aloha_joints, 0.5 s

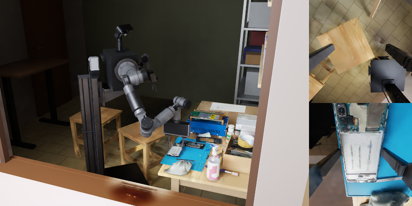R joints 102 -36 -92 -111 59 113 -31, 301 -482 27, 0 0 -100, 78 -63 0, 73. L joints -109 -85 106 -133 -10 134 -21, 469 392 124, 26 -2 -97, -3 -100 1, 92. Torso joints 651. Base. Head -45 48. Camera -351 -1934 899, 31 89 -34, 94 -33 0
[-1.898, -1.485, 1.858, -2.315, -0.169, 2.339, -0.374, 1.00, 1.787, -0.636, -1.604, -1.943, 1.033, 1.966, -0.549, 0.80, 0.651, 0.000, 0.000, 0.000, -0.784, 0.837]

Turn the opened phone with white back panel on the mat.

[-1.898, -1.485, 1.858, -2.315, -0.169, 2.339, -0.374, 1.00, 1.772, -0.636, -1.615, -1.930, 1.016, 1.937, -0.560, 0.96, 0.651, 0.000, 0.000, 0.000, -0.782, 0.837]
